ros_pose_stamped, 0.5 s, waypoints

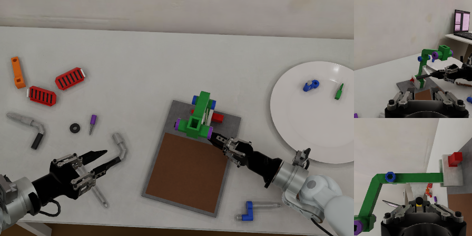R 523 -44 110, 45 89 -1, 0 -1 -100, 14. L 405 175 221, 63 -68 -37, -68 -71 16, 33. Camera 113 -1 1092, 42 3 -91, 8 -100 0
right_pose: {position: {x: 0.5235, y: -0.0444, z: 0.1100}, orientation: {x: -0.691, y: 0.160, z: -0.165, w: 0.686}}
right_gripper: {position: 0.0139}
left_pose: {position: {x: 0.4054, y: 0.1748, z: 0.2207}, orientation: {x: 0.784, y: -0.264, z: 0.492, w: 0.270}}
left_gripper: {position: 0.0331}

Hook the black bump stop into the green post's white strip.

right_pose: {position: {x: 0.5237, y: -0.0441, z: 0.1075}, orientation: {x: -0.691, y: 0.160, z: -0.165, w: 0.686}}
right_gripper: {position: 0.0000}
left_pose: {position: {x: 0.4112, y: 0.1815, z: 0.2171}, orientation: {x: 0.792, y: -0.255, z: 0.487, w: 0.264}}
left_gripper: {position: 0.0341}
